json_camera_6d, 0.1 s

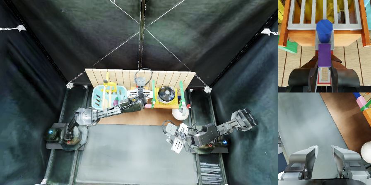R 171 257 910, -47 18 87, 45 -80 40, 29. L 2 -25 1022, -1 -44 90, -100 -2 -2, 10. Camera 1228, 2 -44 -90
{"right": {"position": [0.171, 0.257, 0.910], "rotation": [-0.761, -0.579, -0.293, 0.450, -0.797, 0.403], "gripper": 0.029}, "left": {"position": [0.002, -0.025, 1.022], "rotation": [-0.026, 0.898, 0.440, -1.000, -0.017, -0.024], "gripper": 0.010}}

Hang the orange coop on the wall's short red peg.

{"right": {"position": [0.171, 0.257, 0.910], "rotation": [-0.761, -0.579, -0.293, 0.451, -0.797, 0.403], "gripper": 0.030}, "left": {"position": [-0.001, -0.027, 1.035], "rotation": [-0.022, 0.894, 0.448, -1.000, -0.019, -0.013], "gripper": 0.000}}
